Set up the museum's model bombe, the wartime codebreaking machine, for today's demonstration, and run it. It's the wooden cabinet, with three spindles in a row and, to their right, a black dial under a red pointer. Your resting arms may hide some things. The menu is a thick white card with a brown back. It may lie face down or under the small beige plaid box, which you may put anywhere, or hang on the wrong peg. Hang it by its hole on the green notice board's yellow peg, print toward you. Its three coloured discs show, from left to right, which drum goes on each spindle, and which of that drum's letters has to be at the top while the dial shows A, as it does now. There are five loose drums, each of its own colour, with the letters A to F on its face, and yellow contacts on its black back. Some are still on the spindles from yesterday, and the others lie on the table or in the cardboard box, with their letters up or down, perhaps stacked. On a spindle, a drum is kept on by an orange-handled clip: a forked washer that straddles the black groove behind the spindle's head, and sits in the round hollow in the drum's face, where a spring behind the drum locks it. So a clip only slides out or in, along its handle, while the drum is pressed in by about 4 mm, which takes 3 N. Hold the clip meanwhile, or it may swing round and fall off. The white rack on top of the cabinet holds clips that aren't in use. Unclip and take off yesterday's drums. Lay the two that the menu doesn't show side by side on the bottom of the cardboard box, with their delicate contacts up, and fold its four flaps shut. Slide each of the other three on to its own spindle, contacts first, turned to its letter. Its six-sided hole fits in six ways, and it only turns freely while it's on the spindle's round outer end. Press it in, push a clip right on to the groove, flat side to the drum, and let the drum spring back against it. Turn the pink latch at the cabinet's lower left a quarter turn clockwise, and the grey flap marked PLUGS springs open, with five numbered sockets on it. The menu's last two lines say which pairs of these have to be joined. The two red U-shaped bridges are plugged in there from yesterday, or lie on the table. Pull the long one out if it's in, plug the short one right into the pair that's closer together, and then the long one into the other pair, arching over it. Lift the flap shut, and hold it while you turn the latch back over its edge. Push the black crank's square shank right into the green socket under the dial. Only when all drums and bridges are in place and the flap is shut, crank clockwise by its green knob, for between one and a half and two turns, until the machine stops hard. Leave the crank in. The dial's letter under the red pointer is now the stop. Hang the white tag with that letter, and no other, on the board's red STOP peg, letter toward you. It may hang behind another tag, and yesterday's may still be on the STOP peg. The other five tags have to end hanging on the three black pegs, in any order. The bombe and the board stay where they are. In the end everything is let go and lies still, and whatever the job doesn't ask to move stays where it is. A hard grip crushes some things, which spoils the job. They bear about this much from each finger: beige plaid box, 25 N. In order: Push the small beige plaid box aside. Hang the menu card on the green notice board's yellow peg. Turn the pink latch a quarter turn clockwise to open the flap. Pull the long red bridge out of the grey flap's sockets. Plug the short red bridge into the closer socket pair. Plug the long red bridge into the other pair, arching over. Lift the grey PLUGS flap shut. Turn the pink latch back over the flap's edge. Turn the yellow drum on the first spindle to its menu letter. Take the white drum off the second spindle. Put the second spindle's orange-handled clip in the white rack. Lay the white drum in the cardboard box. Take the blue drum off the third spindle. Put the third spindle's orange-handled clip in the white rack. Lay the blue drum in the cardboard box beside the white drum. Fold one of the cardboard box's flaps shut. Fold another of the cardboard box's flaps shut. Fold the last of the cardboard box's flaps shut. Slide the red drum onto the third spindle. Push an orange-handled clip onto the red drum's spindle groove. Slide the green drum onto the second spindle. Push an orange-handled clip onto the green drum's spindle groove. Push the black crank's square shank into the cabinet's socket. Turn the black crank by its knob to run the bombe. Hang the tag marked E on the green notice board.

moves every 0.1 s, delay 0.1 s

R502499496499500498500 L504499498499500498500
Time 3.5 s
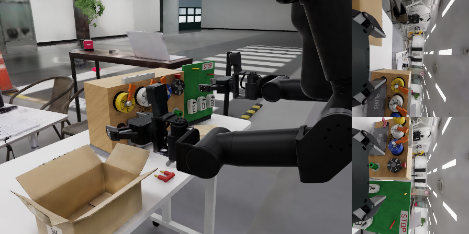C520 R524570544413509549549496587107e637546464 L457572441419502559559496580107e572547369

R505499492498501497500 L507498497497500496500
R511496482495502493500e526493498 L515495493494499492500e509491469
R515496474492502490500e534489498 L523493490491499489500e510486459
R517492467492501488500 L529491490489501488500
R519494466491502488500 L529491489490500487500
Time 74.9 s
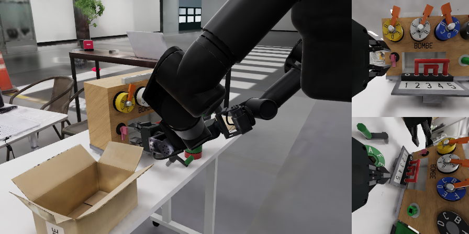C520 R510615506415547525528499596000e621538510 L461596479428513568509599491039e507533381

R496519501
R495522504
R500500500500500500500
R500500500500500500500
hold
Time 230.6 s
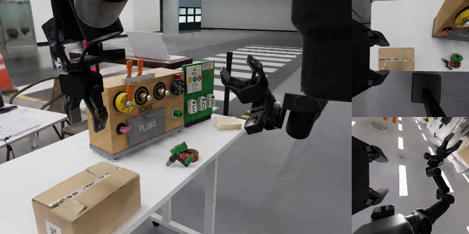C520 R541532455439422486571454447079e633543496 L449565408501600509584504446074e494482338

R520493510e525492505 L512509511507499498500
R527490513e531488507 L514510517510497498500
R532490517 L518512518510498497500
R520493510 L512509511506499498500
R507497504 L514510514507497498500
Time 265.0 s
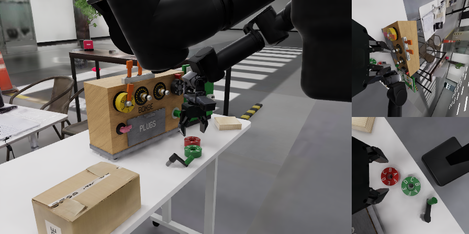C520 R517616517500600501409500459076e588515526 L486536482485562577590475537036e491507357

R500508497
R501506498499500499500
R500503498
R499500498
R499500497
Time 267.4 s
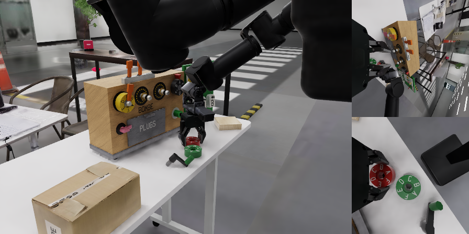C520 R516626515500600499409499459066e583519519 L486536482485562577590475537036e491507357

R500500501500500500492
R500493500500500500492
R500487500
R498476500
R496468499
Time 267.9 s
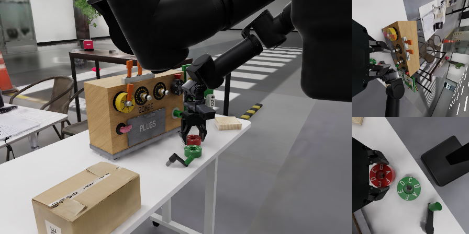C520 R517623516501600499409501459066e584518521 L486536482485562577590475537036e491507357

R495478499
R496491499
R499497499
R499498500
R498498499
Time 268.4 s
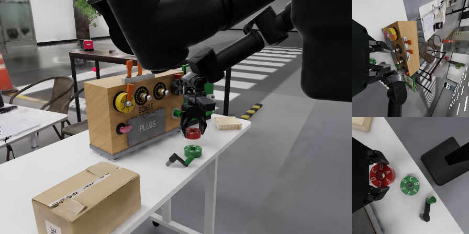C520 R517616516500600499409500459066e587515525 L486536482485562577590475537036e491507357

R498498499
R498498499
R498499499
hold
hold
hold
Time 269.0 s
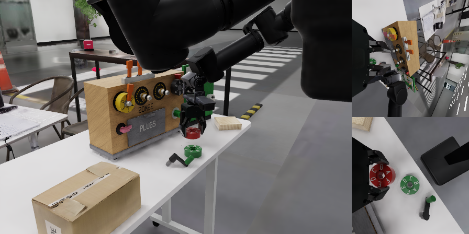C520 R516616516500600499409500459066e588515526 L486536482485562577590475537036e491507358

hold
R502493496506500506490 L495501509501494505500
R504485492511499512490 L490502518502488509500
R508484486511498513490 L496504523503488509500
R508485488512499513490 L495504523504489509500
R506485488512499513490 L494506523503488508500
R505486488512498513490 L493506522503487509500
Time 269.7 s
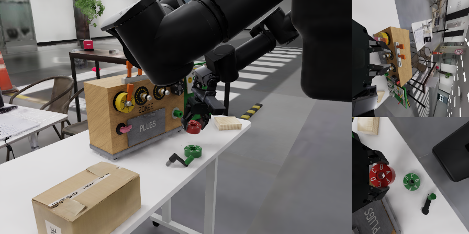C520 R516607513478595520410488457066e599516531 L480536490459553574583488555036e493515367

R503486490512498513490 L494505523503488509500
R503486491512499513490 L494507522503488509500
R501486493512499513490 L493506523503488509500
R500487493511499513490 L494507523502488508500
R498487494511499513490 L498505514501493504500
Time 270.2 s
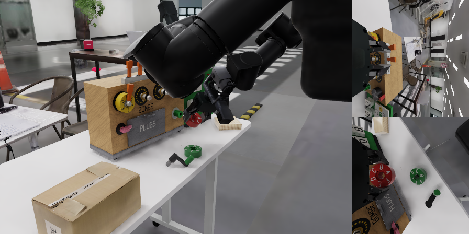C520 R515598511454579541416476451066e605519530 L474537501433538564568499573036e498524382

R496486494512499512490 L502503506
R495486496513499512490
R493486498512499513490e502514488
R492487499512499513490e502514487
R491487501512500513490
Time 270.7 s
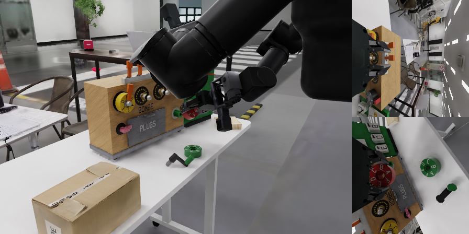C520 R510588510436553556424468443066e604524525 L474538504430536561566500575036e500526387

R488486502512499513490 Le503504500
R488486502513499513490 Le503504500
R488486503512499513490
R488489503510499511490
R490492503508500508490
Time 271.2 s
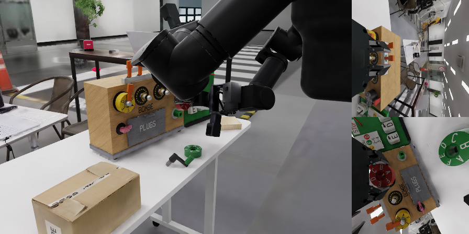C520 R504579512426522563434464435066e601530518 L474538504430536561565500576036e500527387

R491493502506500506490
R493494502505499505490
R494494502504499505490
R495495501503500504490
R495496500503500504490
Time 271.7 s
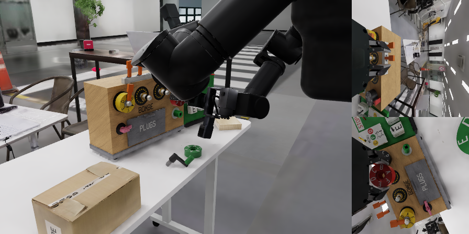C520 R500576514424508565437464431066e598532514 L474538504430537561565500576036e500527387

R495495501503499504490
R495496501503499504490
R497497500502500503490
R499499498
hold
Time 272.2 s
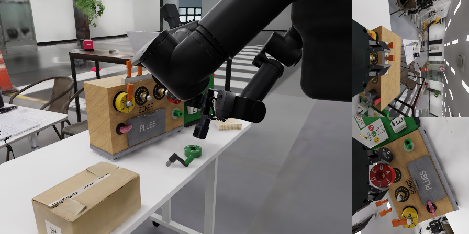C520 R497574515424501565439464429066e596533511 L474538504430536561565500576036e500527387

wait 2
R498500502 L493504506501501501500
R496500504 L485509512
R495499506 L483511511500501501500
R494498506501500500490 L486507510
R493498507 L488505508
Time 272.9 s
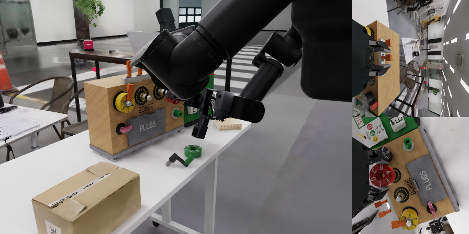C520 R496574516424501565439464429066e596533511 L469541508431535563567500574036e500527389

R491499507 L490504508
R491499507 L494502504
R491499507 L497500501
R491499507
R491499507
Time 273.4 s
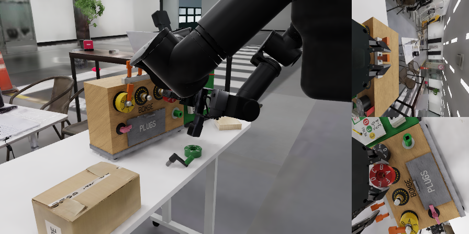C520 R492574520424500565439464429066e594533510 L466542510431535563567500574036e500526391

R491499507 L499500500500500500492
R492499507 L499500500500500500492
R492499506 L499500500500499500484
R493499506 L499500500500499500484
R493499506 L500500500500500500484
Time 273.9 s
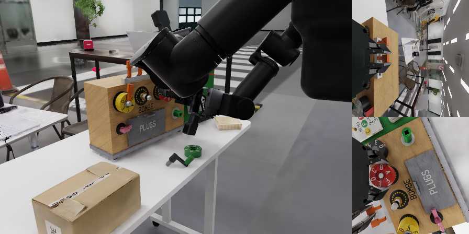C520 R488574523424500565439464429066e592532509 L466542510430535563567500574024e500526391

R492499506 L500500500500500500486
R492499506 L500500500500500500492
R493499506e501502497 L500500500500500500492
R495499504e502502498 L499498501499500499492
R497500503 L499496501498499498490
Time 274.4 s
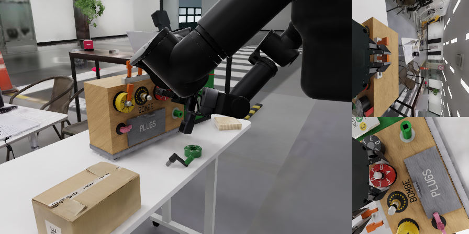C520 R485574526424500565439464429066e591533508 L466542510431535563567500574022e500526391

R498500502 L499493501498499498490
L499491502498499498490
L499489502
L500488501
L500491500
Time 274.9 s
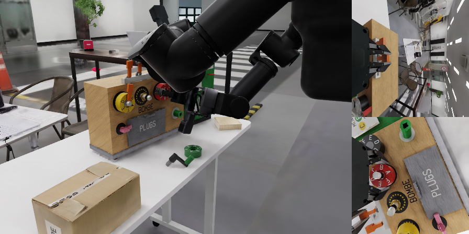C520 R485574526424500565440464429066e591533508 L466539511431539561566500575022e499524393

L500491500
L500492500
L499491500
L500491500
L500493500
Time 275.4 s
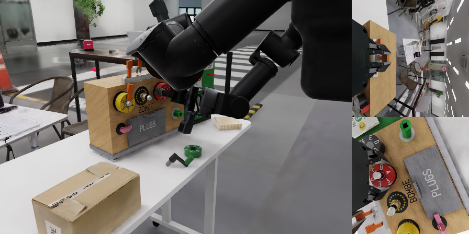C520 R485574526424500565440464429066e591533508 L466536511431539561566500575022e498523394

L500496500
hold
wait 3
L511498490
L522497481
L527500478
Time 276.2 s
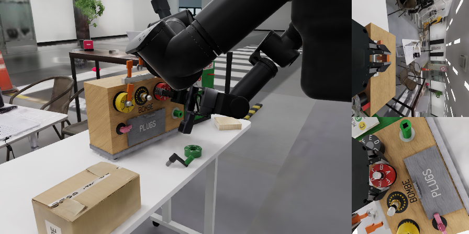C520 R485574526424500565440464429066e591533508 L468533508430539560566500576022e498523393

L527498496
L528494515499501499490
L521494517
L516506517e513509518
L517519518499500499490e519513519
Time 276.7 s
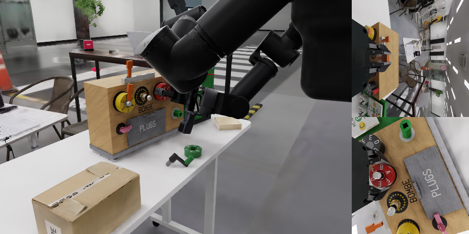C520 R485574526424500565440464429066e591533508 L480530509431539561566500575022e501526396

L519521516498501497490
L515524513
L512526512
L514528510
L508517506
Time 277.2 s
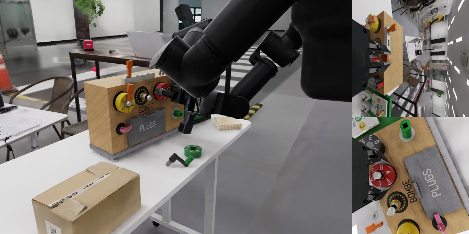C520 R485574526424500565440464429066e591533508 L487541517431541560566500575022e507530402

L506515504
L505514504
L506516504
L505513504
L504511503
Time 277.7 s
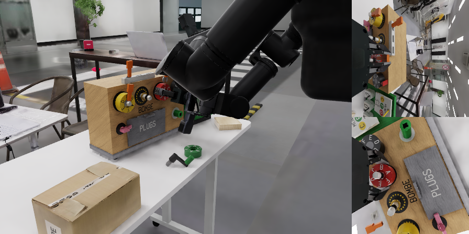C520 R485574526424500565440464429066e591533508 L489547519432541560566500575022e510532403

L504510502
L503510502499500499490
L503510502
L504509502
L503507501e498498502
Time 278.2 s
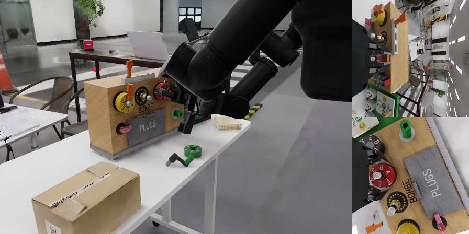C520 R485574526424500565440464429066e591533508 L490551520432542560566500575022e512533404

L502504501e497497501
hold
hold
L500502499
L500502499
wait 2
L497502502
L495503504
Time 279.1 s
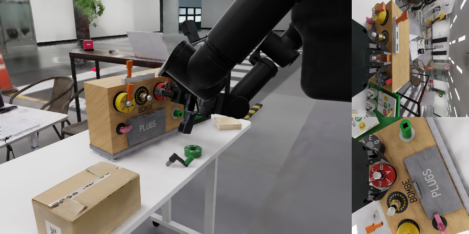C520 R485574526424500565440464429066e591533508 L491552520432542560566500575022e511532405

L495502505
L495500506
L496500504
L498500503
L499503502
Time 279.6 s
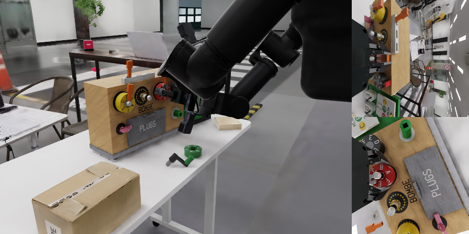C520 R485574526424500565440464429066e591533508 L488554522432543560566500575022e511532406

L500506501e497497502
L500508501e497497501
L499507500
L499509500
L500512500
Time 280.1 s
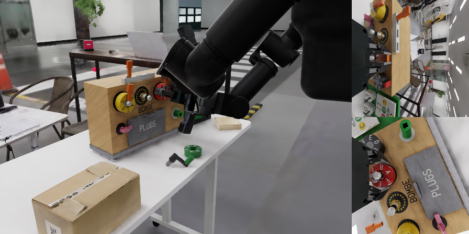C520 R485574526424500565439464429066e591533508 L488555522432541560566500575022e511531406

L501513499
L502511499
L502509500
L502509499e498497502
L502507499e496496502
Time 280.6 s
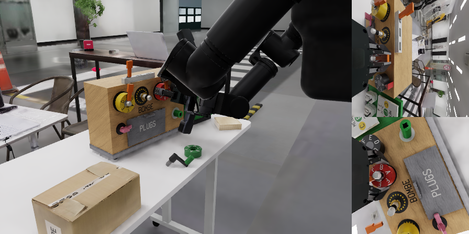C520 R485574526424500565439464429066e591533508 L488559522432541560566500575022e511532406

L501504499
L501503499
L501503499
L501503499
L501503499
L501503500
L501503500
L501503499
L501502499
L501502500
L501502500
L501502499
L501502499
R500499500 L501502499
R501499499 L502502499
R501500499500499500514 L502502499
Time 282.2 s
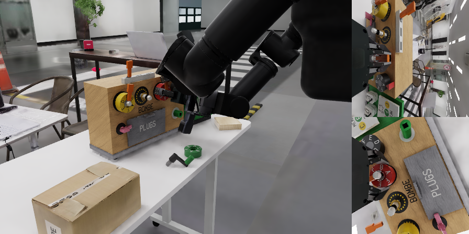C520 R485573526424500565439464429066e591533508 L488560522432541560566500575022e510531406

R500500500500499500512 L502502499
R500500500500500500508 L502502499
R501500499 L502502499
L502502499
L501502499
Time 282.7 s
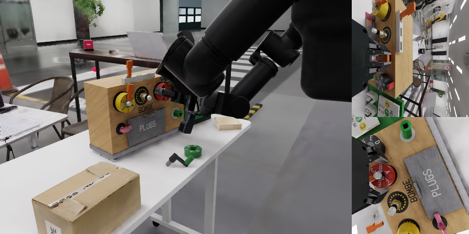C520 R485573526424500565440464429076e592533508 L488560522432541560566500575022e510531406

L501502499500499500514e496496502
L502501499500499500514e495495502
R501500499 L499496501500500502511
L496490503
L499493502
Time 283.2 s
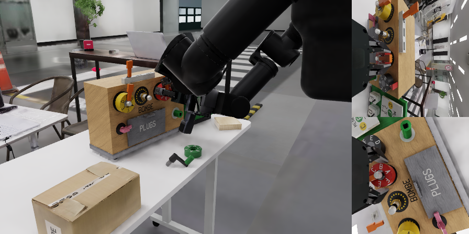C520 R485573526424500565440464429076e592533508 L489562521431543559566501575034e509530406

L500496501
L500498501
hold
hold
hold
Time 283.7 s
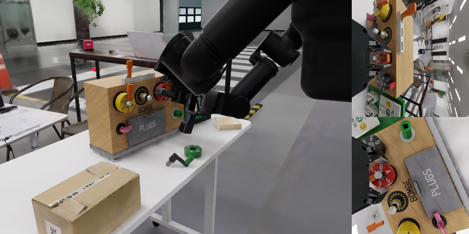C520 R485573526424500565440464429076e592533509 L489560522431542560566501575034e509530406

hold
R510501491 L508495492
R520501482 L517489484
R522505478500497497500 L522489480
R521505480500496496500 L521491479
R515504486501495494500 L510496472
R509505490501493492500 L500501466
